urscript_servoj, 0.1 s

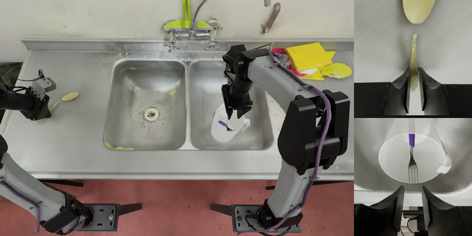R joints 12 121 94 -66 1 8, 343 -211 209, -6 -2 -100, 8 -100 2, 31. L joints 36 123 88 -48 24 74, 362 504 171, 33 -27 -91, -64 -77 -1, 14. Camera 55 -5 870, 38 0 -92, 1 -100 0
servoj([0.2165, 2.1142, 1.6368, -1.1571, 0.0096, 0.1341]) # right
rq_move(165) # right
servoj([0.6278, 2.1485, 1.5391, -0.8424, 0.4191, 1.2966]) # left
rq_move(213) # left

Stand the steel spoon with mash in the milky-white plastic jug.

servoj([0.6275, 2.1495, 1.5459, -0.8616, 0.4199, 1.2880]) # left
rq_move(255) # left
